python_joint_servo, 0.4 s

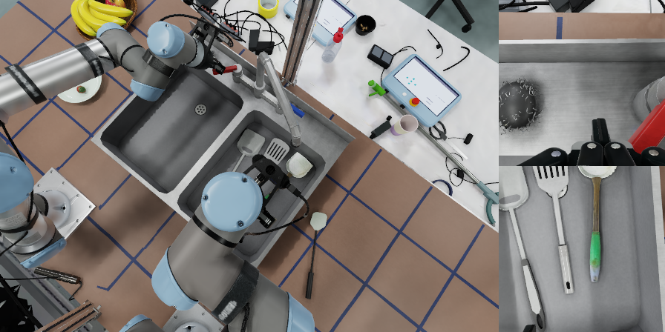R joints 94 -90 87 -92 -92 7, 507 -215 351, 7 -4 -100, -4 -100 4, 89. L joints -96 -125 -75 -43 94 -6, 805 175 202, 46 1 -89, 2 -100 0, 0. Camera 492 -229 976, 13 12 -98, 64 -77 -1
right.servo_j([1.642, -1.566, 1.526, -1.609, -1.608, 0.117])
right.gripper.move(0.089)
left.servo_j([-1.672, -2.177, -1.314, -0.754, 1.632, -0.108])
left.gripper.move(0.000)

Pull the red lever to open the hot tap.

left.servo_j([-1.707, -2.138, -1.372, -0.733, 1.646, -0.137])
